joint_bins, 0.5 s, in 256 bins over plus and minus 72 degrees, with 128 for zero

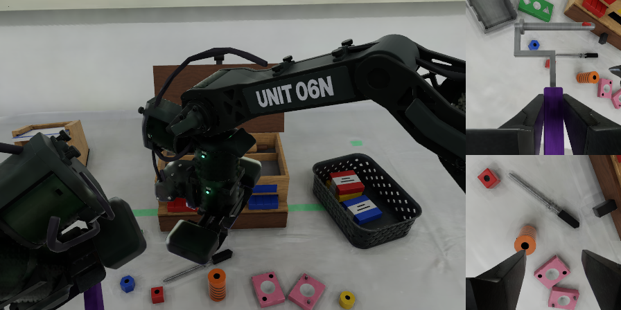R joints 53 131 103 -61 2 -8, 267 29 107, 5 0 -100, 88 -48 4, 51. L joints -59 51 34 -50 -19 -79, 148 181 186, 47 -17 -87, 33 -88 35, 16. Camera -105 30 561, 78 -4 -62, -5 -100 0

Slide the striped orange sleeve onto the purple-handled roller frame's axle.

132 128 126 128 125 138 163 128 128 128 128 128 128 3
